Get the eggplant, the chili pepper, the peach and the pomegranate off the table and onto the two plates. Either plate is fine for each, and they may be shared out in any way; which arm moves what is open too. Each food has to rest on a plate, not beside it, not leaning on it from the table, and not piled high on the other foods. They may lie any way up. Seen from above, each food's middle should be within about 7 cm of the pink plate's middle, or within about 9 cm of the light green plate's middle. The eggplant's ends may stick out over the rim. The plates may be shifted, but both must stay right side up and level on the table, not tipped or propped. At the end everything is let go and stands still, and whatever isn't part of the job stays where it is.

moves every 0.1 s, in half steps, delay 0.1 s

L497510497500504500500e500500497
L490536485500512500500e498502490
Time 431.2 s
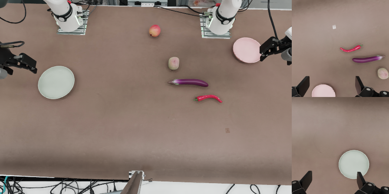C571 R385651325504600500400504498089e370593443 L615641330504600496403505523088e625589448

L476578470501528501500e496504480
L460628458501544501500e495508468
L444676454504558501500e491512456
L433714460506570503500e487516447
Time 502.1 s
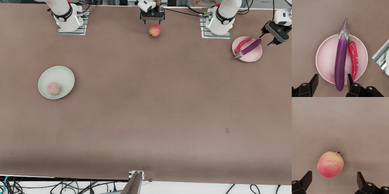C571 R511730450502600503400502506089e408601459 L676718410492599508438489578060e627592495

R520514513494502503500
R519512512494502503500
R517512511494502503500
R517512511494502503500
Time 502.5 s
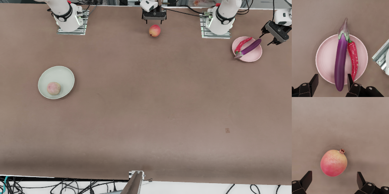C571 R513732452502600503400502505089e411602459 L676718410492599508438489578060e627592495

R515512511494502503500
R510508507494504503500
R506506505493504505500
R503504503493502505500
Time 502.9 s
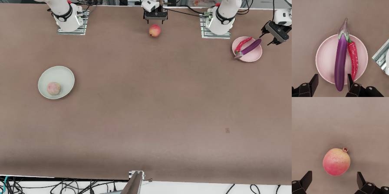C571 R515733453502600503400502506089e413603459 L676718410492599508438489578060e627592495

R501502501493502505500
R501502501494502503500
R501502501494502503500
R499504501494502503500
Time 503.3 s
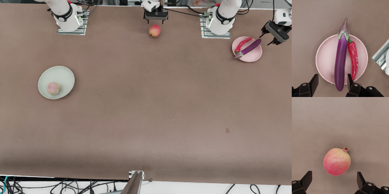C571 R516733453502600503400502506089e413604459 L676718410492599508438489578060e627592495

R499504501494502503500
R499504501494502503500
R499504501494502503500
R499504501494502503500
R501502501494502503500
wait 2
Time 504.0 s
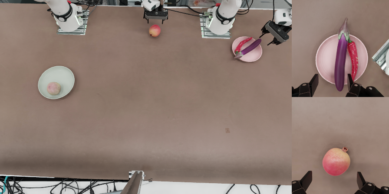C571 R515733454501600501400501506089e413604459 L676718410492599508438489578060e627592495

R501500496
R500500494
R500500494
hold
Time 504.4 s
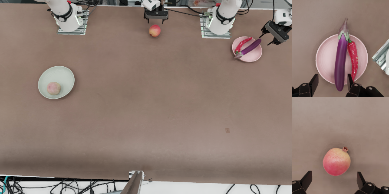C571 R516733454500600501400500507089e414604460 L676718410492599508438489578060e627592495

hold
R503528500
R504554501
R507554501
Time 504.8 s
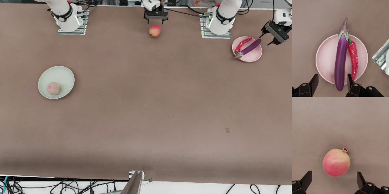C571 R515734453500600500400500507089e414605460 L676718410492599508438489578060e627592495

R510562501
R510558501
R508550500
R508540500
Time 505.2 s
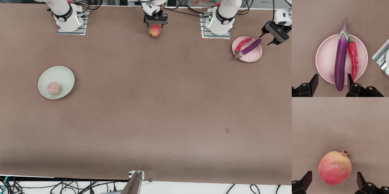C571 R515744453499600500400499507089e419609458 L676718410492599508438489578060e627592495

R507532501
R507526501
R506522500
R504520501
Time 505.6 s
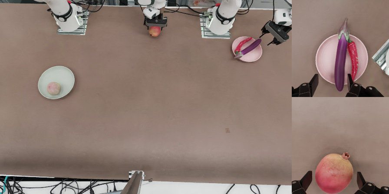C571 R515748454499600500400499507089e421611458 L676718410492599508438489578060e627592495

R504518501
R504518501
R504518501
R504514501
